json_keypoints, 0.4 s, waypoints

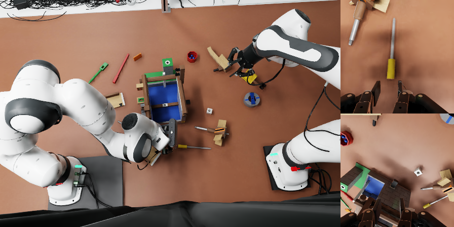R 351 -258 272, -4 50 -87, -83 -49 -25, 35. L 92 6 62, -6 -46 -89, -99 11 1, 33. Camera -165 28 1171, 35 -1 -94, -6 -100 -1
{"right": {"points": [355.8, -317.5, 376.0, 374.1, -244.4, 278.7, 328.5, -271.6, 265.2]}, "left": {"points": [99.0, 61.0, 168.3, 65.5, 9.3, 61.9, 118.3, 3.5, 61.4]}}

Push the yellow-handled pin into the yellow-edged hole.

{"right": {"points": [355.1, -317.9, 376.3, 373.4, -245.0, 278.9, 328.2, -271.7, 265.5]}, "left": {"points": [97.8, 38.5, 123.7, 64.0, -14.2, 17.8, 117.4, -21.1, 17.8]}}
